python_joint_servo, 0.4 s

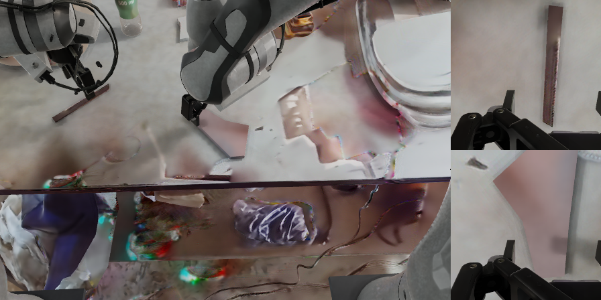R joints 19 42 9 -118 -17 158 2, 493 -17 55, 0 1 -100, -62 78 0, 88. L joints -11 42 9 -115 -16 156 59, 584 300 58, 0 -1 -100, 76 65 0, 88. Camera -108 0 833, 54 -5 -84, -5 -100 3
right.servo_j([0.340, 0.726, 0.161, -2.057, -0.291, 2.765, 0.041])
right.gripper.move(0.088)
left.servo_j([-0.187, 0.741, 0.160, -2.006, -0.278, 2.725, 1.031])
left.gripper.move(0.088)

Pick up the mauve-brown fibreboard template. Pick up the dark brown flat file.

right.servo_j([0.345, 0.731, 0.156, -2.048, -0.296, 2.757, 0.041])
right.gripper.move(0.089)
left.gripper.move(0.089)
